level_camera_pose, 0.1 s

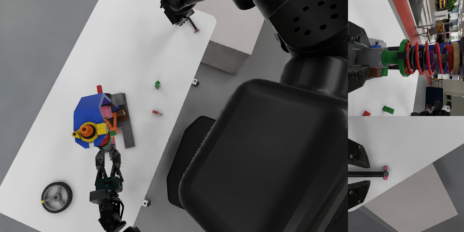R 65 934 652, 29 83 48, 74 -51 43, 24. L -250 823 24, -18 30 94, 98 2 18, 26. Camera 958, 0 98 18, 100 0 0
R516734413529583548574449543024 L437706256482530594598502518026

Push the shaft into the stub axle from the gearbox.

R516734413529583548574449544025 L437706256482529594598502518000
